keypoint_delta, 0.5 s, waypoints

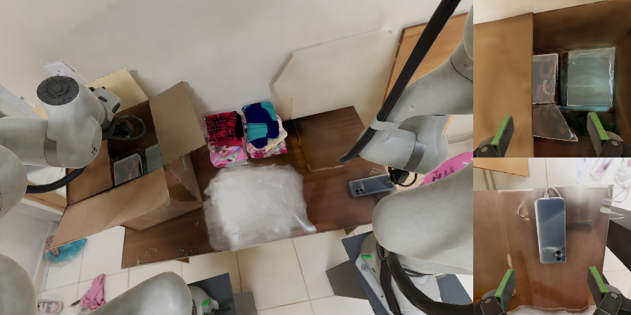R 374 838 368, 0 100 0, 14 0 -99, 90. L -515 560 422, -38 88 28, 89 27 36, 91. Camera 1003, -16 86 48, 98 18 0

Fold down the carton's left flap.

R500500500501499496500500505 L451520480480501489492488496
